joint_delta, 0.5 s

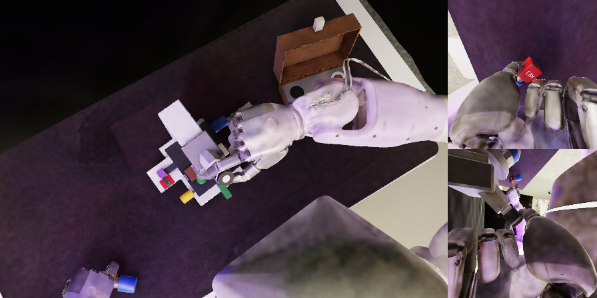R joints 63 -65 23 122 -106 -7 24, 319 -8 307, -1 75 -66, -57 -54 -62, 30, tips -56 -75 197, -51 -111 197, -28 -76 100, -9 -79 93, 10 -87 83. L joints 136 -52 -107 115 -133 -31 -21, 283 358 51, 16 20 -97, 76 -65 -1, 34, tips -51 75 197, -50 119 198, -23 75 103, -3 77 97, 16 85 87. Camera 247 38 952, 17 -11 -98, -54 -84 0

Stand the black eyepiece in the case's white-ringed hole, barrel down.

R509465515556525516480486i500500500m500500500 L500500500500500500500485t500500500i500500500
